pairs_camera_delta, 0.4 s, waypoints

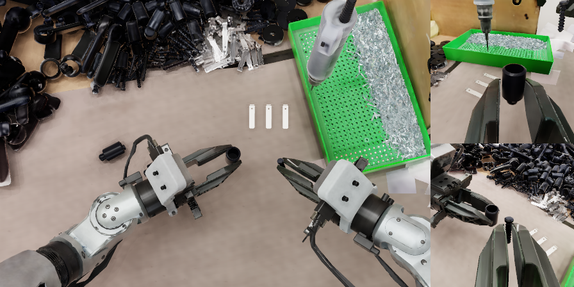R 90 30 730, -77 -47 44, 58 -80 15, 5. L 20 20 791, 89 -44 14, 46 86 -23, 19. Camera 852, -6 -22 -97

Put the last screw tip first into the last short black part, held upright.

R: position x=-8 y=-6 z=-4 rotation rx=+1.8 ry=-3.3 rz=+1.6 grip=-5 | L: position x=+1 y=-7 z=-3 rotation rx=+1.4 ry=+4.1 rz=-2.0 grip=-19
